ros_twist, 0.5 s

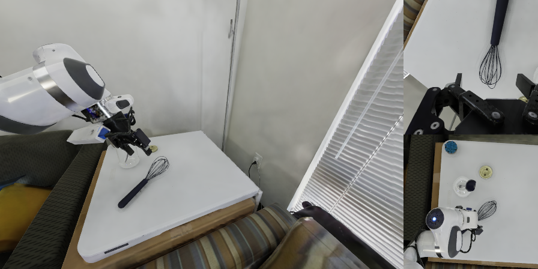R 638 97 141, 33 -22 -92, -17 94 -29, 88. Camera 405 -299 440, 76 46 -45, 54 -84 5

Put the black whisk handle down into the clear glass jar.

twist: {linear: {x: 0.037, y: 0.006, z: 0.006}, angular: {x: 0.19, y: 0.39, z: -0.10}}
gripper: {position: 0.088}
